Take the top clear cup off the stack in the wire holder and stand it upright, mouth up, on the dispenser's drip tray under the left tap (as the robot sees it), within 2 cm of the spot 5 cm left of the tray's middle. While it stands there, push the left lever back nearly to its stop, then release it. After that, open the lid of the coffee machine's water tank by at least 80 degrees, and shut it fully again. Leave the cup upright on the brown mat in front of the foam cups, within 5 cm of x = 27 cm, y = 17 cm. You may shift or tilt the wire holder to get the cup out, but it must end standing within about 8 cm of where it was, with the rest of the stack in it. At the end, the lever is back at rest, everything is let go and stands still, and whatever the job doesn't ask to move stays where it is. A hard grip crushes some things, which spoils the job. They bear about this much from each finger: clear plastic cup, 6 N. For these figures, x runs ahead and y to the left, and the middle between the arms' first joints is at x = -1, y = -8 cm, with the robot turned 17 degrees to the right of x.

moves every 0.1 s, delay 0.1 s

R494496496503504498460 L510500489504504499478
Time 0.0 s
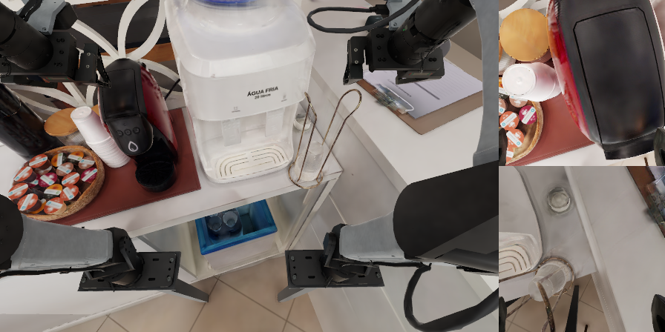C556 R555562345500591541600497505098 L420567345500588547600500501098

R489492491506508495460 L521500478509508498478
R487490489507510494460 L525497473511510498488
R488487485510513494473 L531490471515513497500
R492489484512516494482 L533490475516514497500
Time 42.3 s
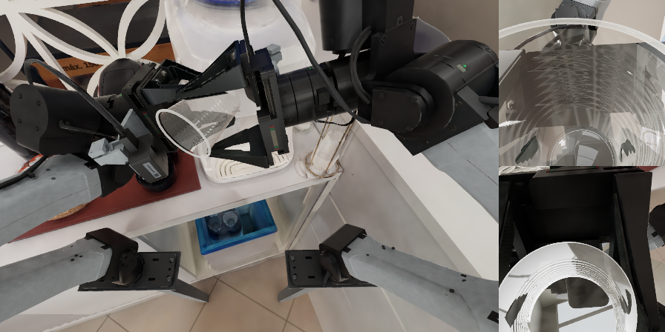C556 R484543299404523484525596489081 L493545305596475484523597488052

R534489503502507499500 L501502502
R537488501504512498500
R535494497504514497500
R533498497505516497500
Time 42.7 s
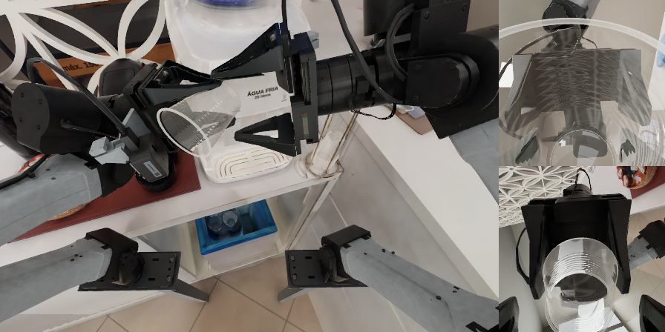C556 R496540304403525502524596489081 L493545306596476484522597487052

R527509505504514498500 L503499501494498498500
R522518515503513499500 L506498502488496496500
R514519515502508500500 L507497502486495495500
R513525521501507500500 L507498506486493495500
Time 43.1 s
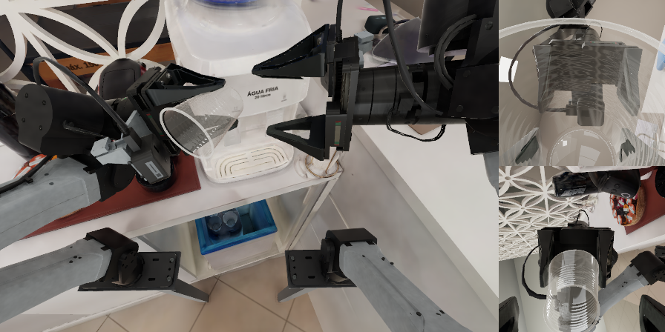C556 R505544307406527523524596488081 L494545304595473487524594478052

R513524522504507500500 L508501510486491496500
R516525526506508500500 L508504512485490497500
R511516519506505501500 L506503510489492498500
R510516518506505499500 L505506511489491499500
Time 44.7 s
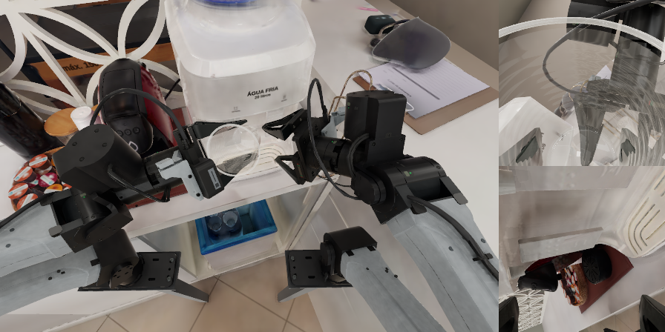C556 R509587324430545556540589477081 L500567308593489535531574440052

R509499526511525507500 L491534506496486512500
R506500520509521507500 L492531504497489511500
R506497518509521510500 L492531505495488511500
R508491519511524514500 L492531508494487510500
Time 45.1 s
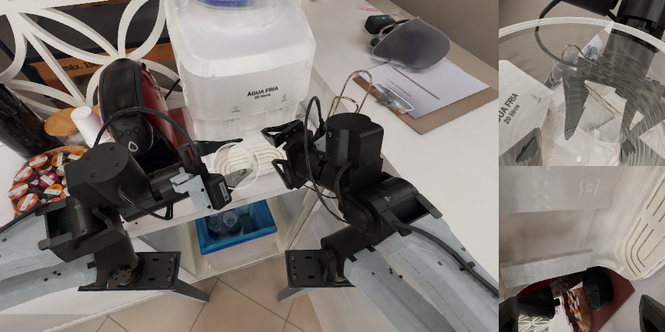C556 R510590328440539570532592476081 L498578309589503546529573438052

R506492514509519512500 L494531508490486507500
R507489512507514509500 L495529511486485503500
R509484512505511507500 L497524515483484499500
R506487508504507505500 L498522516481483495500
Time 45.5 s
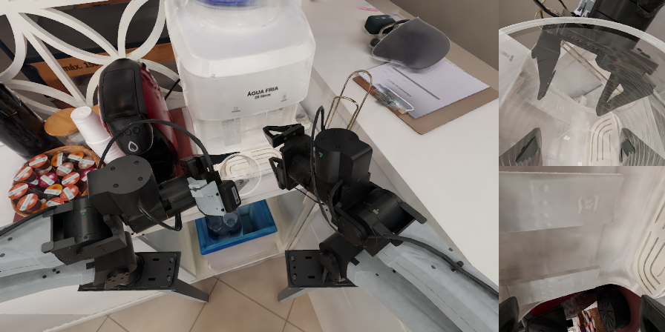C556 R510591330446531578523595478081 L496590311581518555531567432052

R504491505503504503500 L499520515481483492500
R503492504503503502500 L499517513481482490500
R502494503502502502500 L499514513483481488500
R501496502 L499511512484480486500
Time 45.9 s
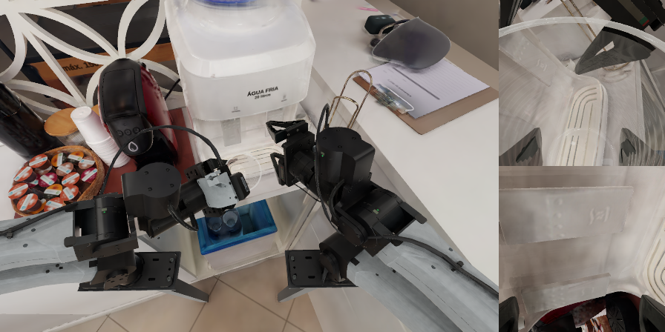C556 R511589331448528581520596479081 L495601315570532564543552427052

R500498501 L498510512486479484500
L498510512487479483500
L496509511488478482500
L495508511489477482500
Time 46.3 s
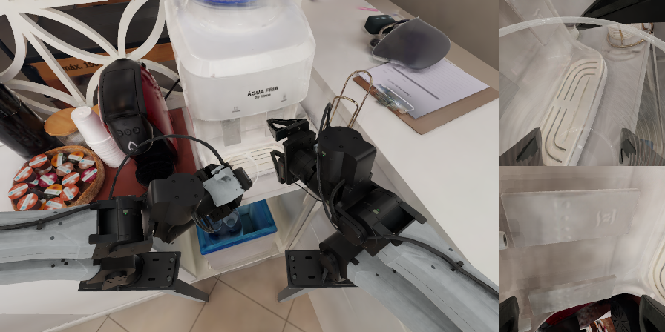C556 R511588331448527581519596480081 L493611318557539572561538430052

L494507510491476481500
L493507509493475480500
L492508509495474480500
L490508510496474479500
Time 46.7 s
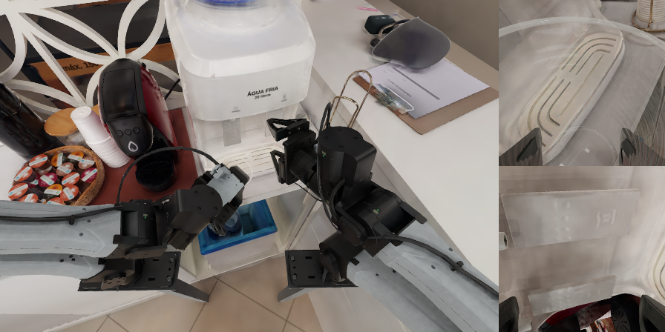C556 R511588331448527581519596480081 L490618320543543579578526443052

L492507515498474478500
L494505517500476479500
L499500514501482482500
L502496514502487483500
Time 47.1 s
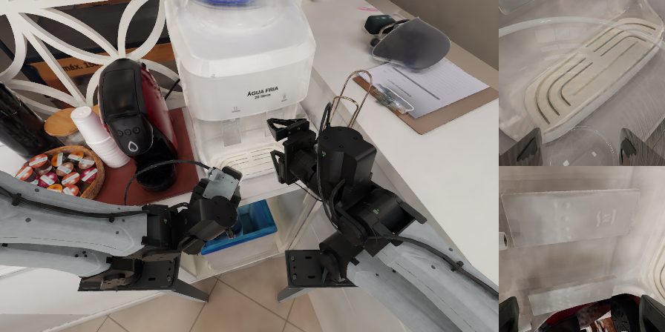C556 R511588331448527581519596480081 L487625323529542586591517462052

L505493514502490484500
L505495515502491487500
L505496513502493489500
L506494512503494490500
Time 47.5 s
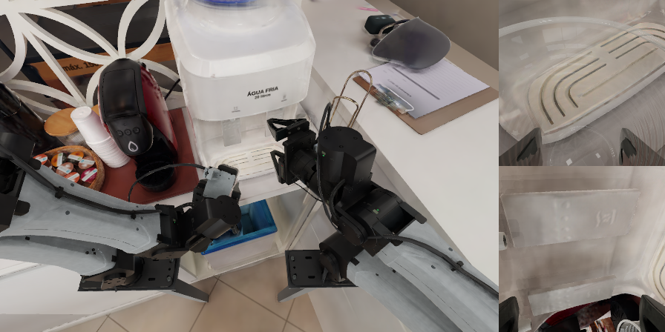C556 R511588331448527581519596479081 L486626326524540588595509470052

L507493512503494490500
L506494512503494491500
L507493512502495491500
L508491510503496492500
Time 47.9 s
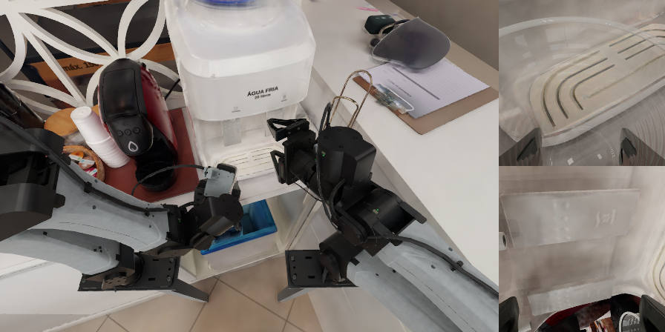C556 R511588331448527581519596479081 L485628328521540589596507474052

L508489508503498493500
L508489506503499494500
L507490505503499495500
L507490505502499495500
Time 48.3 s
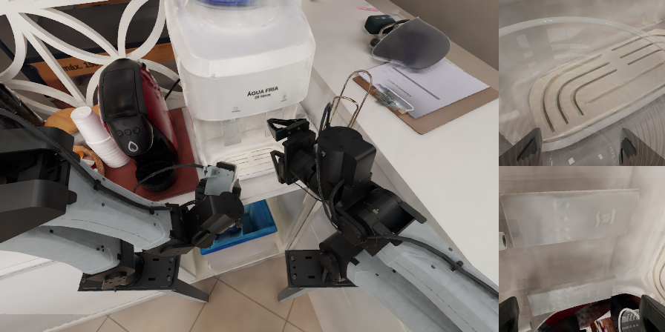C556 R511588331448527581519596479081 L486628329521539590597504475052

L506491505502499496500
L505492504502499496500
L504494502502499497500
L502497501
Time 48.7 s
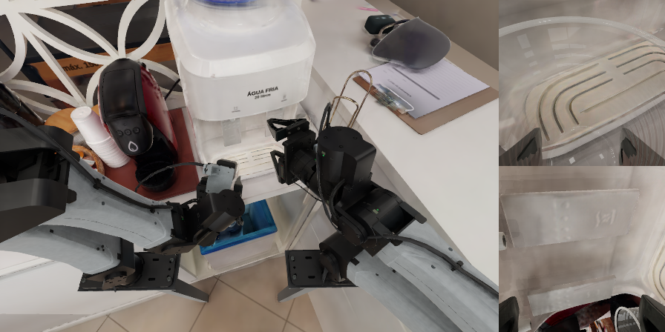C556 R511588331448527581519596479081 L487626330522536591597501476052

hold
hold
hold
hold
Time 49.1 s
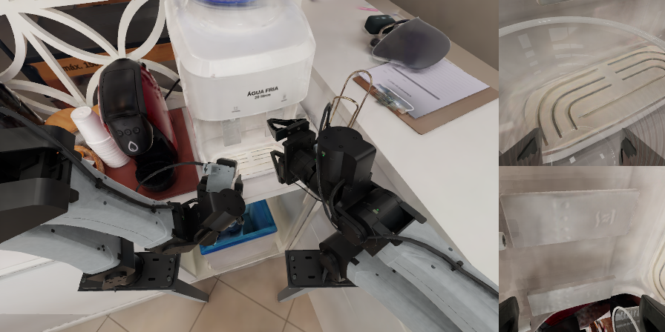C556 R511588331448528581519596479081 L488625331521535591597500477052

L503503510
L506505519
L506505518
L510503517
L512501515500504499500
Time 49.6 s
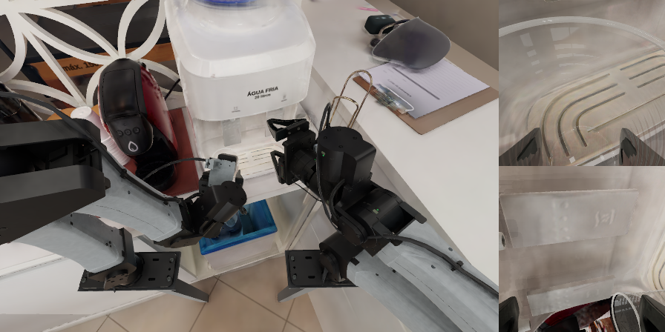C556 R511588331448528581519596479081 L487627336518535592598502480052

L512501516500503499500
L511501513500504499500
L510502510500504499500
L508503508499504499500
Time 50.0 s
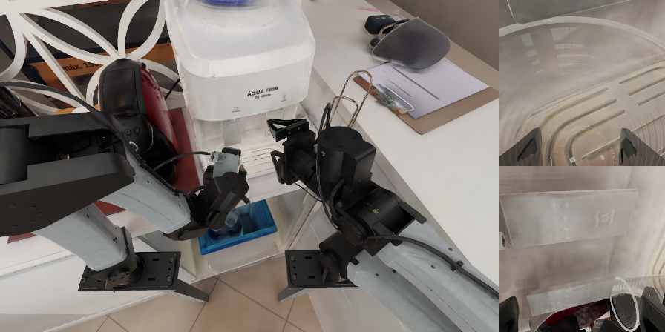C556 R511588331448528581519596479081 L489628341517535592598501481052

L508504508499504500500
L507502506499504500500
L506504506499504500500
L506505506499504500500
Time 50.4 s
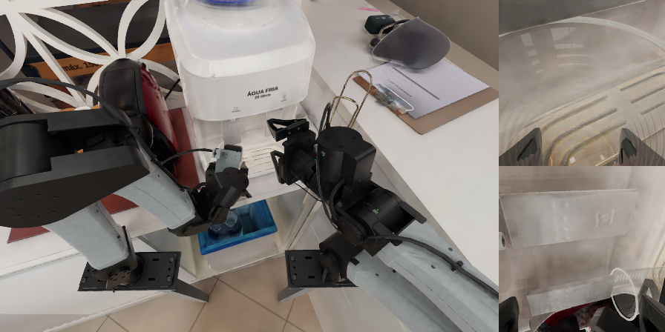C556 R511588331448528581519596479081 L490628344518535592598501481052

L505505504499503500500
L505503502499503499500
L505501500499503499500
L504501499499503500500
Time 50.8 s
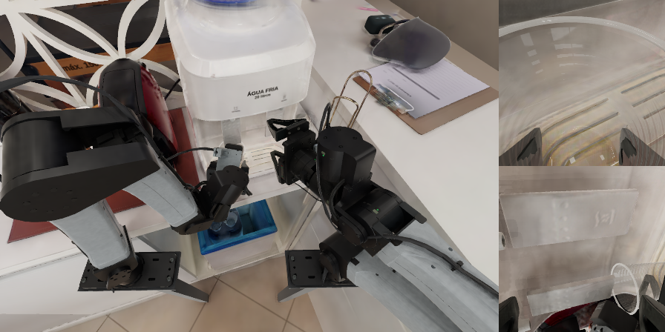C556 R511588331448528581519596479081 L490629345518535592598501481052

L504502499499503500500
L503502499499503500500
L503502499
hold
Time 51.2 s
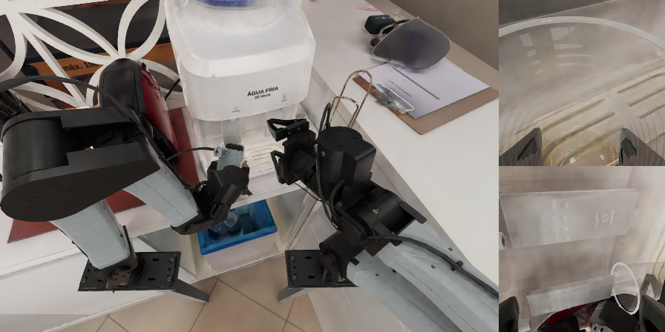C556 R511588331448528581519596479081 L491629345520535592598500479052

hold
hold
hold
hold
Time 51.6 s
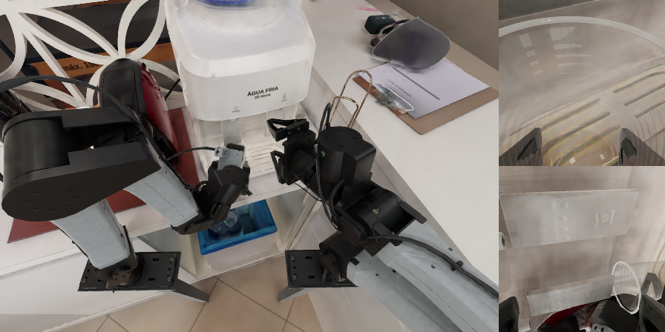C556 R511588331448528581519596479081 L492629345521535591597500478052

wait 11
R500500500500500500460 L499501500500500501519
R500500500500500500460 L499501500500500501520
R500500500500500500460 L499500500500500500512
R500500500500500500460
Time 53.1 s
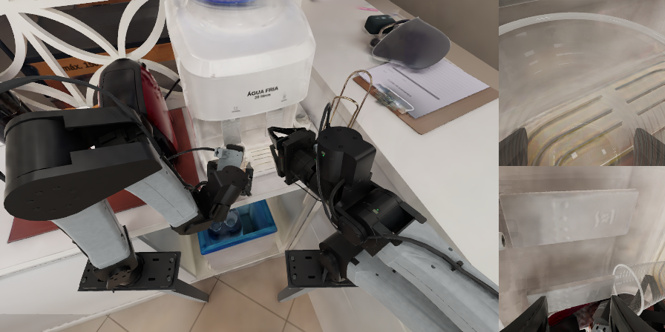C556 R511588331448528581519596479033 L491630344521536591597501478072

R500500500500500500467
R500500500500500500490 L501498501
L501498501
L501498501
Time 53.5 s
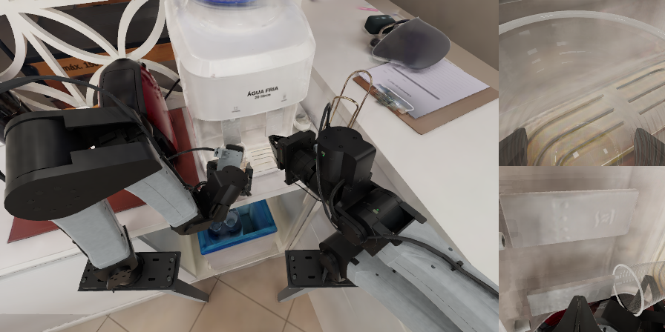C556 R511588331448528581519596479000 L491630344520536591598501478072

L502498500
L499497490
L497496479
L493492467
L491488460
L489489466501497499500
L482487470500495501500
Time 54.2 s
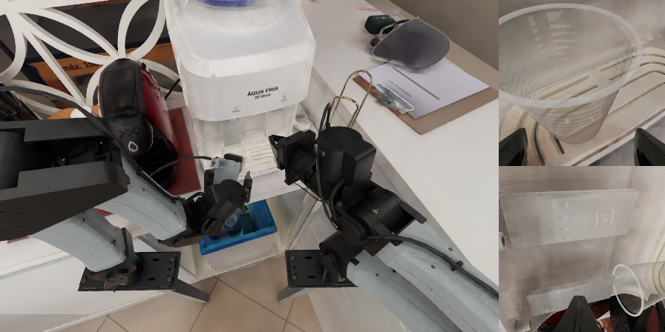C556 R511588331448528581519596479000 L491626333526534590596499473072

L477485471499495502500
L474481469499496503500
L470478472499496504500
L467480476498496508500
